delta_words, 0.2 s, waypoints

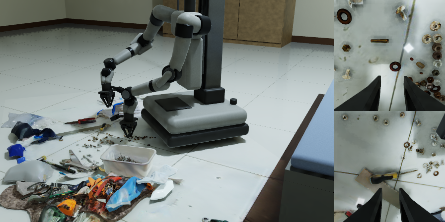R -341 715 2058, 8 99 -12, -32 -9 -94, 22. L -211 839 1908, -1 100 0, 40 1 92, 29. Base. Camera 879, 0 34 94, 100 0 0

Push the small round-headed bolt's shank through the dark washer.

R left 1 tipaway 0 open 1 L down 6 tipaway 0 open 1 B500500500
